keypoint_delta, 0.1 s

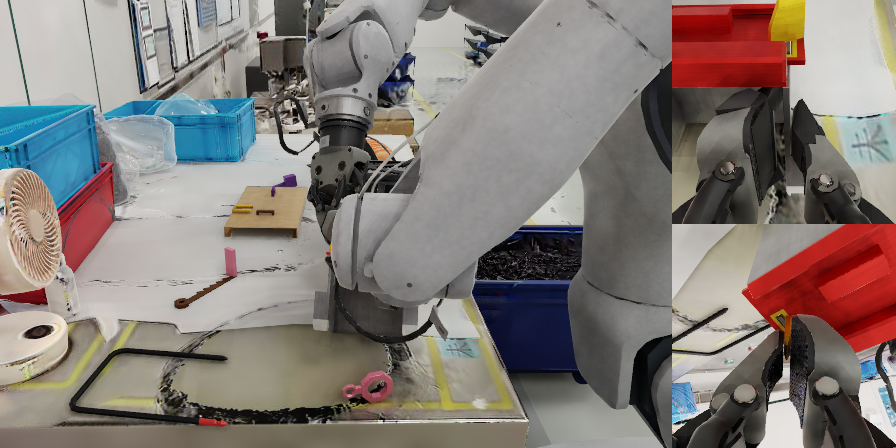R -1 290 658, -7 84 -55, 76 -31 -58, 3. L 80 321 599, 11 57 81, 99 0 -13, 3. Camera 400, 0 38 93, 100 0 0

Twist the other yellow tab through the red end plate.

R500500501505498497494498499 L500500500496500501505500500
